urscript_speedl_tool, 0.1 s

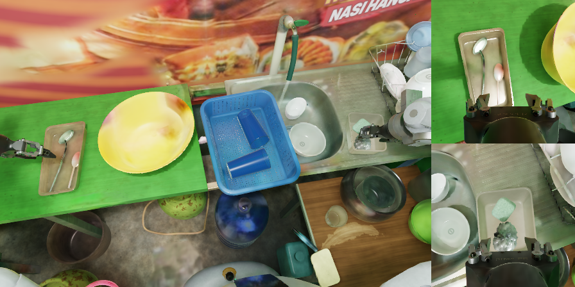R 508 856 429, 7 95 29, 98 -2 -18, 65. L -487 757 322, 27 95 16, 96 -26 -6, 69. Camera 1034, 0 90 43, 100 0 0

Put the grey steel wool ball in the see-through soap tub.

speedl(in_tool([0.024, -0.001, -0.209, 0.00, 0.00, 0.00]), a=5) # right
rq_move(90) # right
speedl(in_tool([0.000, 0.000, 0.000, 0.00, 0.00, 0.00]), a=5) # left
rq_move(80) # left
